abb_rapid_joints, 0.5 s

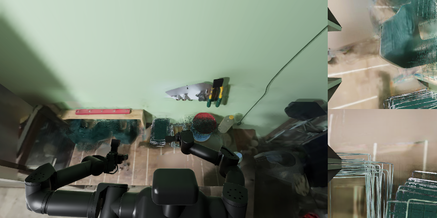R joints -47 -22 79 -87 26 56 70, 415 -81 73, 0 0 -100, 99 12 0, 3. L joints -1 99 -45 -133 100 12 34, 291 343 175, 42 -5 -91, -10 -100 1, 70. Camera 21 23 1329, 49 3 -87, 4 -100 -1
T_ROB_R: MoveAbsJ [-47.0,-22.4,78.9,-87.4,26.2,56.3,70.1], vmax, fine, tool0;
T_ROB_R: g_MoveTo 2.7;
T_ROB_L: MoveAbsJ [-0.5,99.4,-44.7,-132.8,100.2,12.0,34.0], vmax, fine, tool0;
T_ROB_L: g_MoveTo 70.1;

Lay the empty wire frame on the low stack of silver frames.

T_ROB_R: MoveAbsJ [-46.6,-21.8,78.8,-86.4,26.1,56.0,69.6], vmax, fine, tool0;
T_ROB_R: g_MoveTo 14.9;
T_ROB_L: g_MoveTo 70.3;
